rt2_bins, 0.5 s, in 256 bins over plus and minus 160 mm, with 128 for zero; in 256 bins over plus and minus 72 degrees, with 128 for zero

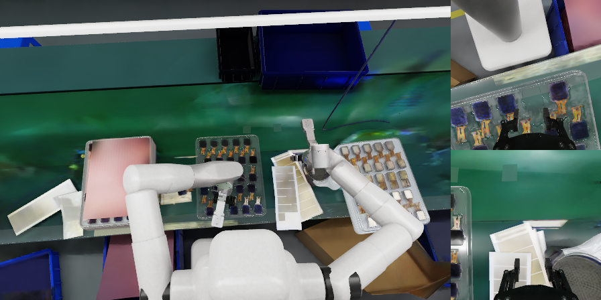R 472 -287 102, 34 1 -94, 1 -100 -1, 43. L 303 44 41, -20 4 -98, 23 97 -1, 42. Camera 48 57 1271, 38 -2 -93, -5 -100 0

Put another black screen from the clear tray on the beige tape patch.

0 128 128 128 128 128 128 101 116 99 126 130 133 150 101
